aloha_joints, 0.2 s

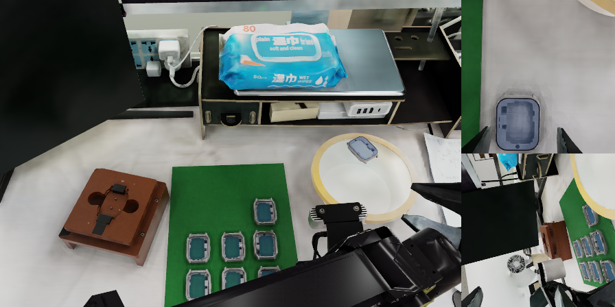R joints -16 66 26 10 -66 70, 296 -220 177, 58 78 -22, -24 -9 -97, 51. L joints -67 137 117 -59 -24 -65, 258 -138 35, 41 -1 -91, 1 -100 2, 48. Camera 72 19 604, 59 -3 -80, -5 -100 0
[-1.175, 2.394, 2.042, -1.030, -0.414, -1.139, 0.55, -0.275, 1.148, 0.462, 0.181, -1.143, 1.225, 0.58]

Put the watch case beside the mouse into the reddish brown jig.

[-1.175, 2.403, 2.057, -1.063, -0.437, -1.137, 0.55, -0.300, 1.189, 0.375, 0.524, -1.207, 1.483, 0.58]
